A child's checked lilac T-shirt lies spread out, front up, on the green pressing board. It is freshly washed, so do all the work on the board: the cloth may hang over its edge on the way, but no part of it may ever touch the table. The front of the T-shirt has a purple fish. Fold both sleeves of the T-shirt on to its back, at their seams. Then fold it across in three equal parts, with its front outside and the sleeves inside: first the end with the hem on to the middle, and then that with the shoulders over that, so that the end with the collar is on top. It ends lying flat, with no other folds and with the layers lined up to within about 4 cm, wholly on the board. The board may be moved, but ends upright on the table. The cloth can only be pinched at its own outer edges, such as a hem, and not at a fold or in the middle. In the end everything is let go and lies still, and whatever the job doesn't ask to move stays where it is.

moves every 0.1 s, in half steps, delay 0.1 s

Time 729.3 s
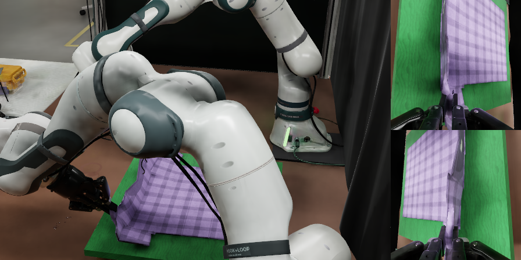C529 R459697585560571463428568513012e520595640 L445697501569571515572432489011e486594431

R494528500501502490490 L493532502497498492490
R493530502499502492490 L495532503497498492490
R493516502500500494490 L496516505497498495490
R496506502500500494490 L496508505
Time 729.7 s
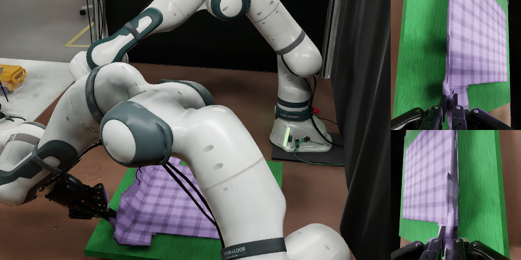C529 R458703585563568463432572514012e516600640 L444702501572568514569428491011e482599433

R497508500 L496514502498500496490
R494514500500502497490 L499514502
R496510502500502497490 L497514503500498494490
R494508500498502496490 L499512502
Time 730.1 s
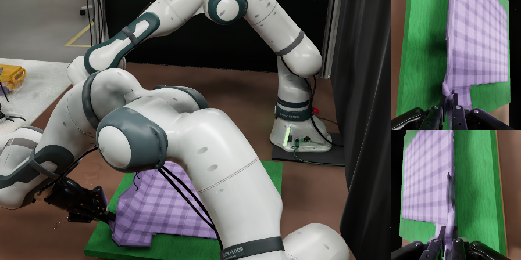C529 R458705585565566463434573515012e514603640 L443705501574566513567426492011e480602434

R497506500 L499508502
hold
R498494499
R498492499
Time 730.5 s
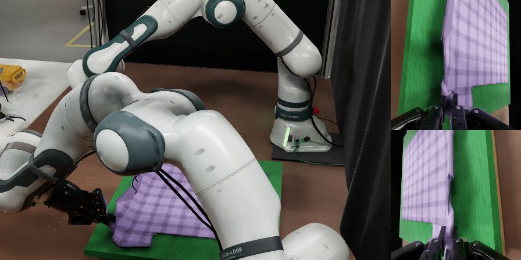C529 R457707585566565462435575515012e513605640 L443706501575565514566426493011e479603434

R500494500
hold
hold
hold
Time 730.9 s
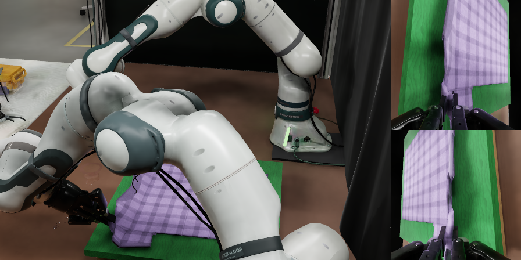C529 R457706585566565462435575515012e513605640 L443706502575565514566426493011e479603434

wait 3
R495496503500500500524 L493494499498500499525
R490490505500500500524 L487488497498500499525
R490478512509512502524 L487482497493488505525
R491472516519526503515 L492480494487474510516
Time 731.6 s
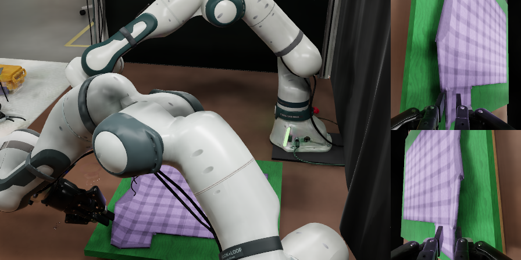C529 R456704586565565461435574517026e514603640 L441705501575565514566425495025e479603434

R502470520519532506505 L505476491484470513507
R510476522519530506500 L512476486484470513500
R516488524519530506500 L516486487484470513500
R518490526519530506500 L520492486484468510500
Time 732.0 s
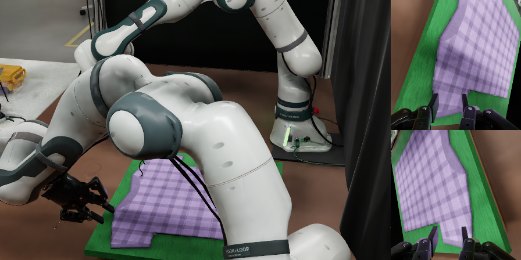C529 R456698591554573458440569541036e523592642 L441700500565573521570432519037e486592430

R519488527519532506500 L521496484484470510500
R521490528519532506500 L521498484484470513500
R521492528520530507500 L523500485484470513500
R522494527520530507500 L524500484484470513500
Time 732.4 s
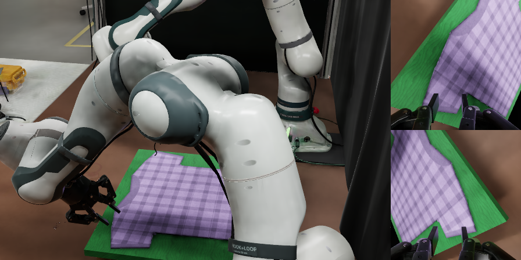C529 R459695597541580457451559564036e535581643 L445699497554580526568441544037e496583425

R524494528520530507500 L521504481484470513500
R524496531519530506500 L521506481484470513500
R524496531520530504500 L524508484482470511500
R522496529520530504500 L521510484482470511500
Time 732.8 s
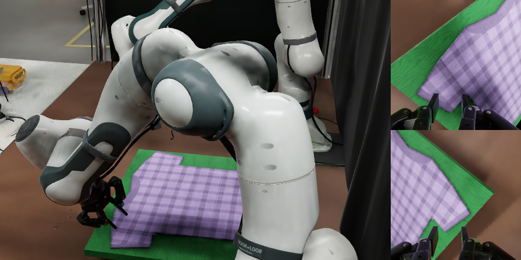C529 R464694603529588461466547581036e548574644 L449700494540587527559453565037e505576419

R522496529520530507500 L520510486482470511500
R524498531520530507500 L520510486484470513500
R524498531522530505500 L519512484483472514500
R524498528520530504500 L519514484481472513500
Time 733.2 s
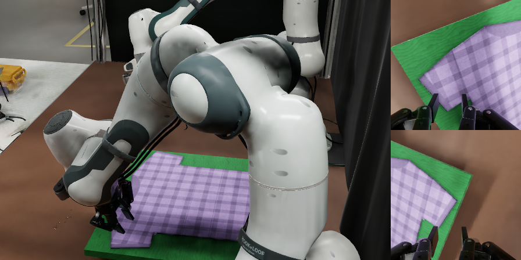C529 R469693609518593469485533593036e560569646 L453702492527593523545466582037e511572415

R522496529519530506500 L517516486482470511500
R524496531520530507500 L515516489484470513500
R525496529522530505500 L513520488484470513500
R524498528522530505500 L512520489482470511500
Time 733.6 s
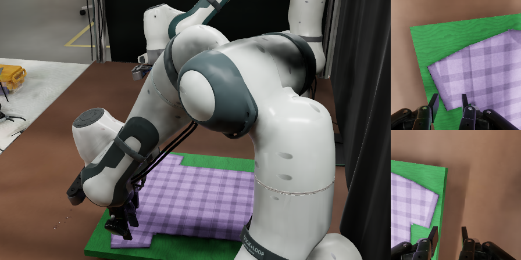C529 R474692615509598480507519598036e570567648 L457706489515598516527481594037e515571413

R511500518512516505500 L505510494489484507500
R510498516510514503500 L503510497492486506500
R511498518512518502500 L501514496491480508500
R514498520513518503500 L505518494488484508500
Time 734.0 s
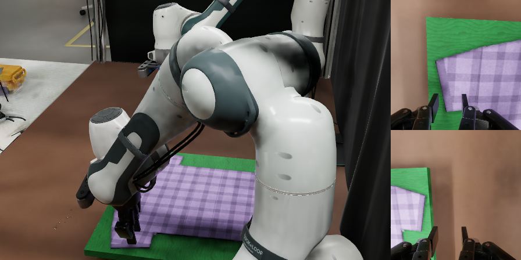C529 R477691619505599489522510597036e576566649 L458709488508599509512490599037e516571414

R511498509507510504500 L503508497493492505500
R505500510506508502500 L495504496495492503500
R504500511506510502500 L497506497495490503500
R508498512509510502500 L503512500493490505500
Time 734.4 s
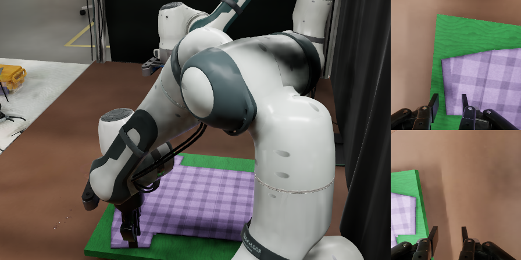C529 R479691622503600494530505595036e580566650 L459711488504600505504495600037e516571415

R509498511509512502500 L500512500493488505500
R508498512509512502500 L497510497492488506500
R505498510506506502500 L497504497496494505500
R502498504
